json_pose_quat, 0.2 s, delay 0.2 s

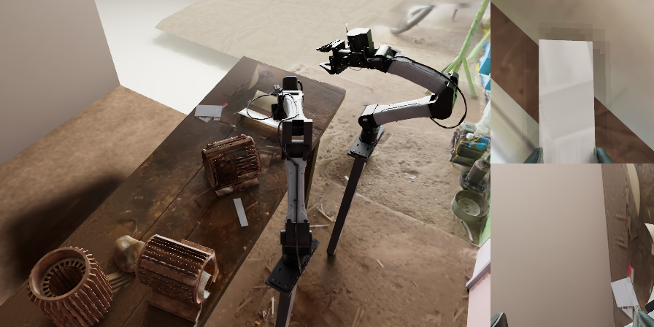R 256 -343 289, 91 -22 -36, -36 6 -93, 59. L 352 -231 32, 41 -40 -82, -71 -70 -2, 24. Camera -186 859 1093, 37 -56 -75, -84 -54 -1
{"right": {"position": [0.256, -0.343, 0.289], "rotation": [0.344, -0.521, 0.640, -0.448], "gripper": 0.059}, "left": {"position": [0.352, -0.231, 0.032], "rotation": [0.108, 0.879, -0.372, 0.276], "gripper": 0.024}}

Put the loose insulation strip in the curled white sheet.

{"right": {"position": [0.257, -0.343, 0.289], "gripper": 0.060}, "left": {"position": [0.361, -0.241, 0.026], "rotation": [0.117, 0.876, -0.365, 0.291], "gripper": 0.012}}
